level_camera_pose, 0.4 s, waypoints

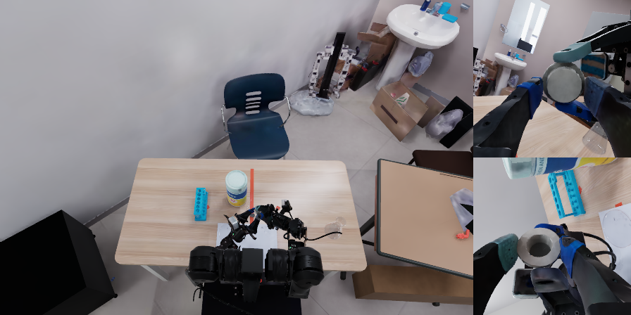R 72 1149 460, -74 39 54, 28 92 -29, 37. L 60 1155 455, 65 -46 61, 50 -34 -79, 37. Camera 1369, -2 84 54, 100 2 0
R518787365426539554528592471037 L515789364565454561550466421037

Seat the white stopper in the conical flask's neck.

R518787365426539554528592471030 L515789364565454561550466421047
